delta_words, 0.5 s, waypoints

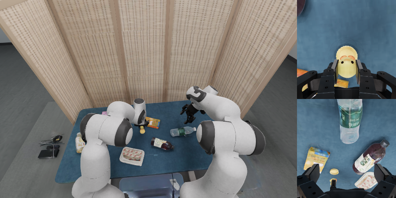R 250 890 654, -49 87 -8, 16 0 -99, 85. L -83 1021 665, 0 100 0, -100 0 1, 25. Camera 1103, -2 71 70, 100 3 0

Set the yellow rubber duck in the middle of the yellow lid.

R left 1 tipaway 0 open 1 L down 18 tipaway 0 close 25
